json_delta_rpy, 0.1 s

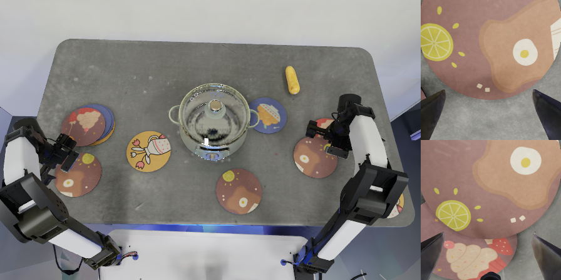R 405 -393 59, 11 -3 -99, 30 95 0, 88. L 274 507 51, 3 7 -100, -93 37 0, 88. Camera 10 30 944, 39 -2 -92, 3 -100 3

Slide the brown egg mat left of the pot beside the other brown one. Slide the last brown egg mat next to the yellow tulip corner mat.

{"right": {"position": {"x": 11.3, "y": -3.3, "z": -6.6}, "rotation": {"roll": -0.1, "pitch": -0.1, "yaw": 0.2}}, "left": {"position": {"x": 4.4, "y": 11.6, "z": -7.1}}}
